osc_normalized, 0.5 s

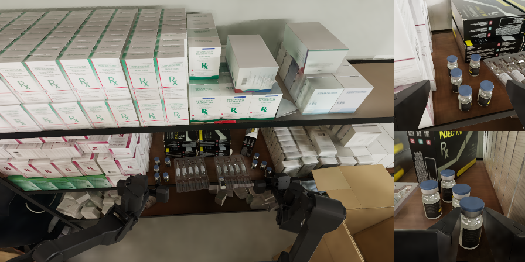R 393 -383 49, 97 5 -23, 5 -100 -1, 16. L 351 127 126, 91 -19 -38, -21 -98 -1, 69. Camera -44 -36 853, 66 -4 -75, -6 -100 0

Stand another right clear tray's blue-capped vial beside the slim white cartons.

[0.000, -0.011, -0.039, -0.001, -0.006, 0.000, 0.95, 0.000, 0.000, 0.000, 0.000, 0.000, 0.000, -0.59]
